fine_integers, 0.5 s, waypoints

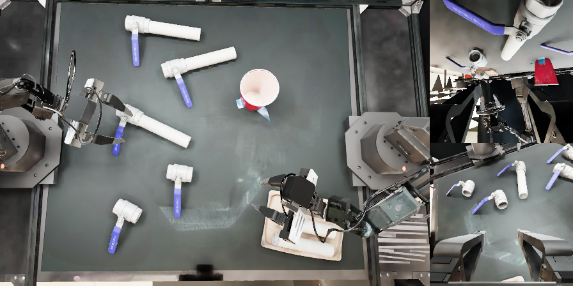R -118 -118 140, 22 77 -60, 92 -37 -14, 44. L 37 191 113, -21 -82 -53, 96 -28 6, 55. Camera -116 6 863, 15 -3 -99, 0 -100 4
-11829,-11814,13978,-20140,-12554,-8850,4386,3669,19055,11260,18709,13562,-9787,5450

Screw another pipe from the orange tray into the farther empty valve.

-19691,-29907,8973,-18593,-13032,-7355,4320,-5543,12772,8211,17073,14906,-9935,5511
